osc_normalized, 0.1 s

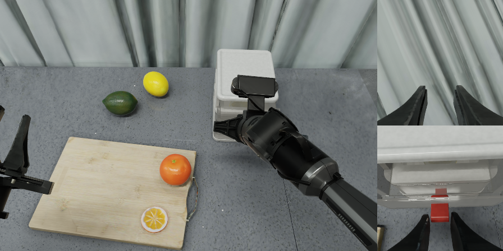R 419 -108 126, 66 -1 -76, -4 -100 -1, 15. L 246 233 348, 90 -21 39, -5 -92 -38, 23. Camera 2 4 653, 62 2 -78, 3 -100 0

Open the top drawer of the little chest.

[-0.031, 0.001, -0.002, 0.000, 0.000, 0.000, 0.74, 0.000, 0.000, 0.000, 0.000, 0.000, 0.000, 0.55]
